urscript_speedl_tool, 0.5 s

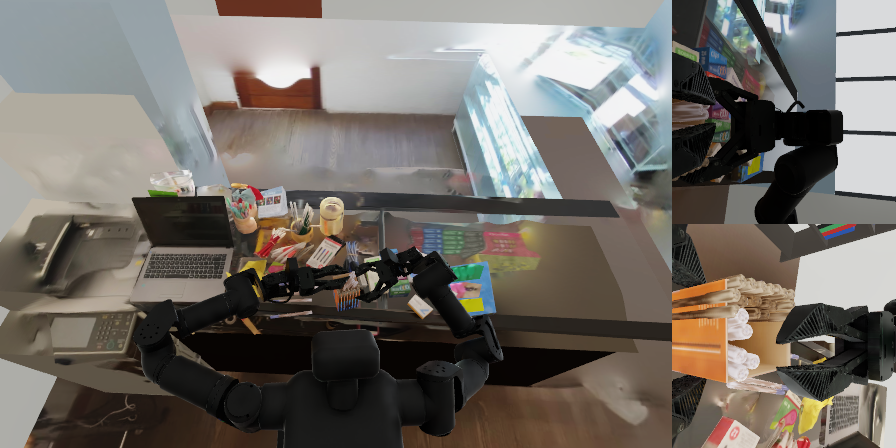R 76 1121 503, -83 52 -20, -22 2 97, 72. L 53 1040 517, 96 14 24, 24 -2 -97, 18. Camera 1206, 1 82 57, 100 -2 0

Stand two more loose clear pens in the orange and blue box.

speedl(in_tool([0.000, 0.000, 0.000, 0.00, 0.00, 0.00]), a=5) # right
rq_move(81) # right
speedl(in_tool([-0.001, -0.005, -0.043, -0.11, -0.54, 0.10]), a=5) # left
rq_move(205) # left
